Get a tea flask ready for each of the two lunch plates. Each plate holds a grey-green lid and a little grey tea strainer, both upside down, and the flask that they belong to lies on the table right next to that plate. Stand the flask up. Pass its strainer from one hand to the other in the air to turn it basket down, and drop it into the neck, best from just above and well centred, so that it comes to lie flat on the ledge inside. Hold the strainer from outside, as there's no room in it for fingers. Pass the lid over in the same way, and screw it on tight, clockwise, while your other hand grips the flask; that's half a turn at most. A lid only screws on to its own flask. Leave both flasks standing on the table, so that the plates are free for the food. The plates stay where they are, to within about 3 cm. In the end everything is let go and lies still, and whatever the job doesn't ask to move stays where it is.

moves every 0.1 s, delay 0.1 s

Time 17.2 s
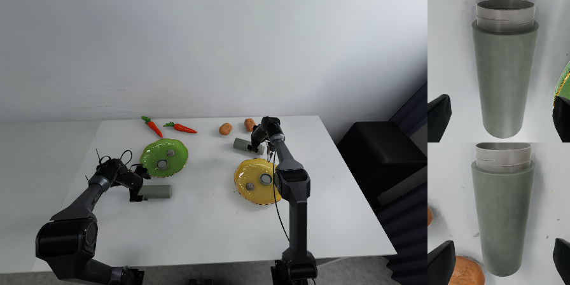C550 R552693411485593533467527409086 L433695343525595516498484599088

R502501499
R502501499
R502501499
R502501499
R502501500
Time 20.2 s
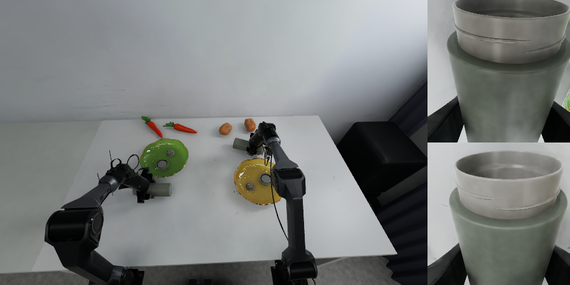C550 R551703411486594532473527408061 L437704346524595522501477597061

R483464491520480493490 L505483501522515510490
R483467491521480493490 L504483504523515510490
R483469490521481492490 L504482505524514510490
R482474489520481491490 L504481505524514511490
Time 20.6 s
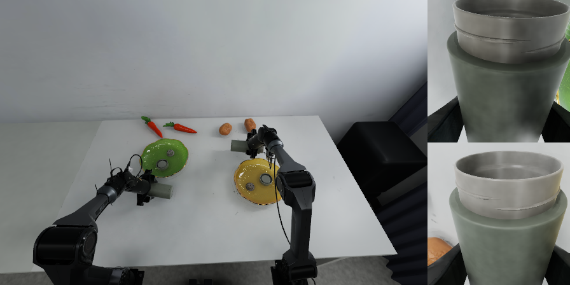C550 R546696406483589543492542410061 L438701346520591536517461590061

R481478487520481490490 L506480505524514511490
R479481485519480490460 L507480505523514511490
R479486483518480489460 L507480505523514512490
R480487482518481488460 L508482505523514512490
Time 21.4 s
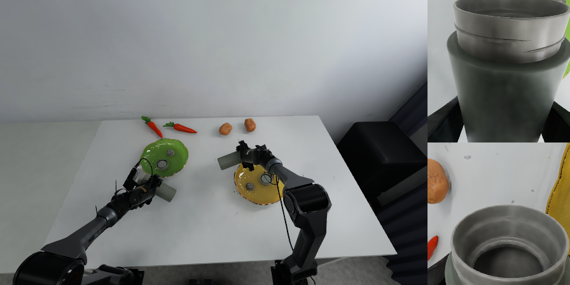C550 R534693390478576561538564433057 L442695347516576563553439559061

R481487484519482487490 L518489505520518514490
R481486483519483487490 L519488505521518515490
R481486483520482486490 L519488505521518515490
R480486484520482486490 L519489504520517515490
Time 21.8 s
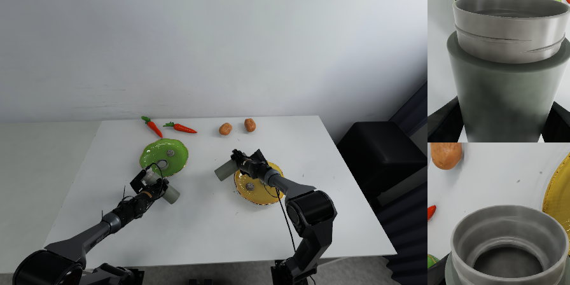C550 R528693381474569568558567453057 L448695348519567571573441536061

R480486484520483486490 L518491504519515514490
R481486484520484487490 L519492504519515515490
R481487483520485486490 L519491503520515515490
R481487483520485486490 L519491503520515515490
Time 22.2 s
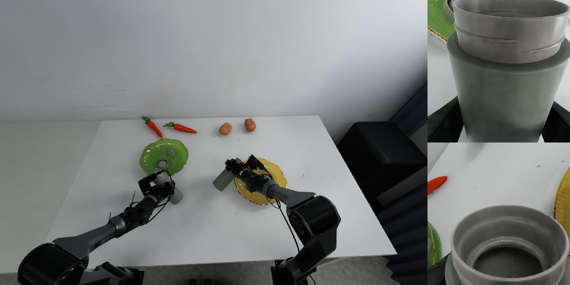C550 R522693373470561573574563478057 L453694349522559578586450513061

R482486483520485486490 L519490503520514515490
R482486483520485487490 L521490503520514515490
R482486483520485486490 L521490502521514515490
R481488482520485485490 L521490502521514515490
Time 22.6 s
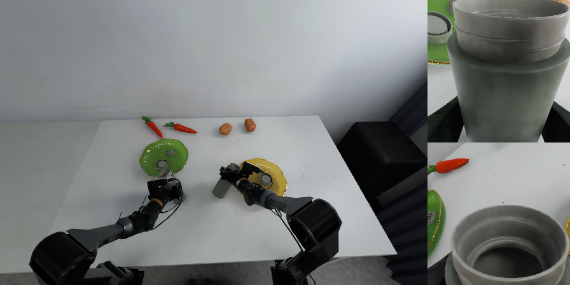C550 R517692366465552578584554502057 L459694350526550582593466491061

R482493480519485484490 L521489501521513515490
R483497478518486484490 L521489501521513515490
R483501476517486483490 L522489500522513514490
R483504474516486482490 L518494499519511512490
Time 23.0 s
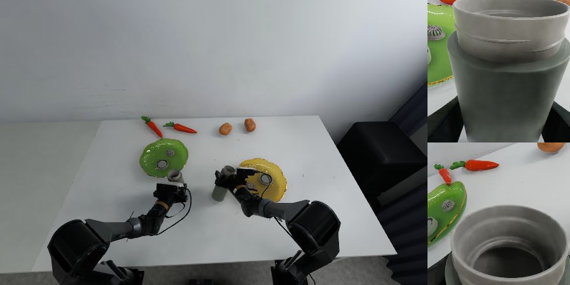C550 R511689361459539582588539526057 L465693352530541586595485474061

R484507474515486482490 L516497499517509509490
R485509475514487482490 L512503498512507506490
R487511476513489483490 L508507497508505503490
R491512481509492486490 L505508496505504502490
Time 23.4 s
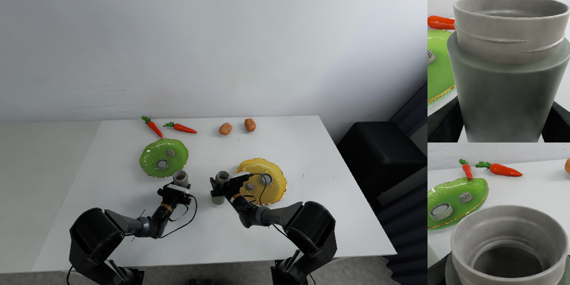C550 R506687354452529583588518545057 L469693353533531589594499466061

R494516484506494489490 L504507494502503502490
R496520487504495490490 L503507493500503502490
R498522488503496491490 L502507492499503502490
R500521490500497493490 L502507492499503502490
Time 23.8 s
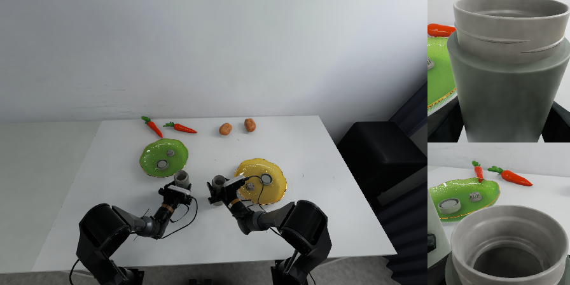C550 R503687351448521583585504552057 L469693354534527590594500465061

R502524492497498494490 L502507492499503502490
R503528493495498494490 L502507493499503502490
R503530492495498494490 L502507492498503502490
R503533492494499494490 L502507492498503503490
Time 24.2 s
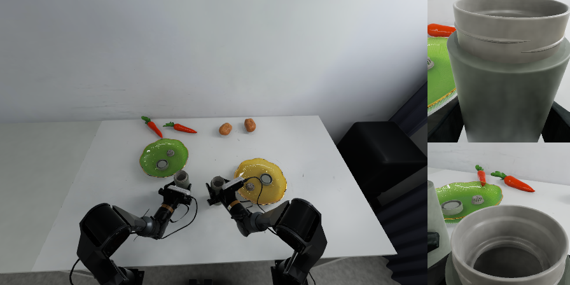C550 R502687350448518583585501553057 L469693354534527590594500465061

R504534492493499494490 L502507493498503503490
R504533491492499494490 L502507493498503503490
R505532491491499494490 L502507492498503503490
R505532491490499494490 L502507492498503503490
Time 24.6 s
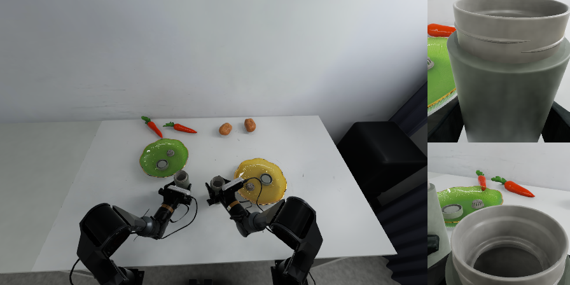C550 R502687351447515584585500553057 L469693354534527590594500465061

R504532491490499494490 L502507492498503503490
R504532491490499494490 L502507492498503503490
R504532491490499494490 L502507492498503503490
R505532491490499493490 L502507493498503502490
R505532491490499493490 L502506494499502502490
R505533491490499493490 L502505495
R505533491490499493490 L501505496
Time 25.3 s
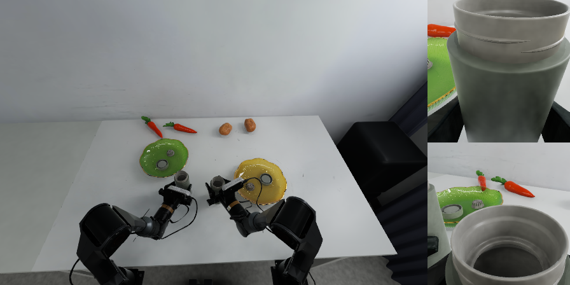C550 R502687351447515584585500553057 L470693354535526590593500464061

R505533491490499493490 L500505497
R505533491490499493490 L500505497
R505533491490499493490 L500505497
R502518495495499497490 L500505497
R500503500500500500490 L500505497
R500504500 L500505497
R500507499498500499540 L499505498498501501536
R501507499498500499540 L499505498498501501536
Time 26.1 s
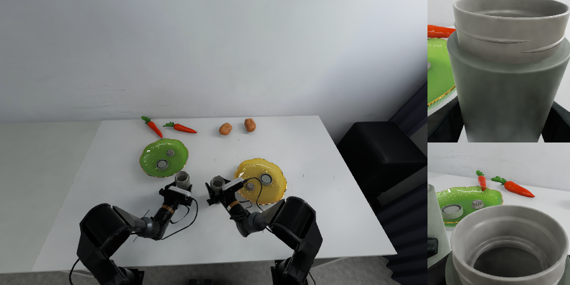C550 R502687351447515584585500553060 L470694353535527590593501463064

R501507499499500499532 L499504498499500500529
R500504499500500499511 L500495503502499499510
R501502499 L501492504503499498500
L501491505504499498500
